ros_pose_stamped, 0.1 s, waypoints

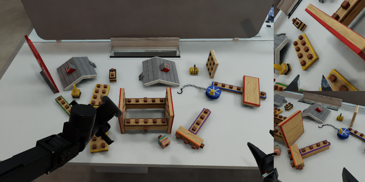R 239 -301 214, 84 44 -31, 46 -89 -1, 74. L 376 151 133, 83 -14 -54, -49 -64 -59, 26. Camera -1 -1 701, 64 4 -77, 2 -100 -3
right_pose: {position: {x: 0.2388, y: -0.3014, z: 0.2143}, orientation: {x: -0.788, y: -0.190, z: -0.569, w: 0.141}}
right_gripper: {position: 0.0744}
left_pose: {position: {x: 0.3764, y: 0.1511, z: 0.1332}, orientation: {x: -0.783, y: 0.398, z: -0.456, w: 0.142}}
left_gripper: {position: 0.0263}

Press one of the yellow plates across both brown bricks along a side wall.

right_pose: {position: {x: 0.2388, y: -0.3013, z: 0.2134}, orientation: {x: -0.790, y: -0.188, z: -0.565, w: 0.143}}
right_gripper: {position: 0.0750}
left_pose: {position: {x: 0.3729, y: 0.1592, z: 0.1148}, orientation: {x: -0.785, y: 0.451, z: -0.401, w: 0.142}}
left_gripper: {position: 0.0266}
